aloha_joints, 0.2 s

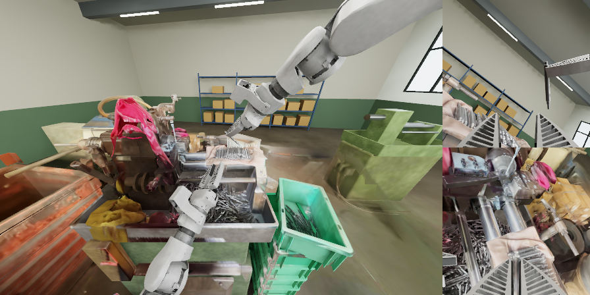R joints 120 -33 -150 -123 107 -20 13, 553 -7 180, 54 48 -70, 84 -34 42, 8. L joints 88 9 16 -132 -35 -11 -13, 485 45 57, 87 -34 34, -48 -68 55, 43. Base. Camera 57 24 359, 89 1 -45, 1 -100 0
[1.537, 0.158, 0.278, -2.311, -0.609, -0.194, -0.223, 0.36, 2.100, -0.584, -2.625, -2.149, 1.861, -0.353, 0.221, 0.06, 0.000, 0.000, 0.000]

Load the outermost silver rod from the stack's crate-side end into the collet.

[1.404, 0.171, 0.406, -2.303, -0.611, -0.202, -0.106, 0.38, 2.100, -0.584, -2.625, -2.149, 1.861, -0.353, 0.221, 0.00, 0.000, 0.000, 0.000]
